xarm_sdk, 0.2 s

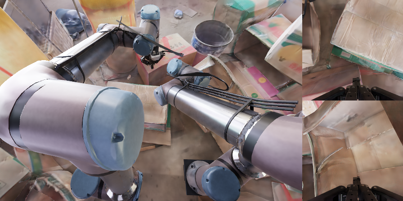R 500 -313 303, 14 -74 -65, 2 66 -75, 1. L 591 20 349, 0 -1 -100, -29 96 -1, 1. Camera 82 0 945, 42 3 -91, 3 -100 -1
right.set_servo_cartesian([500.2, -313.5, 303.5, -131.0, 6.1, -174.6])
right.set_gripper_position(5)
left.set_servo_cartesian([590.7, 20.0, 348.9, -179.6, -0.4, -163.4])
left.set_gripper_position(5)

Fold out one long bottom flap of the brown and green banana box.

right.set_gripper_position(3)
left.set_servo_cartesian([598.1, 9.9, 340.1, -179.7, -1.6, -163.0])
left.set_gripper_position(3)
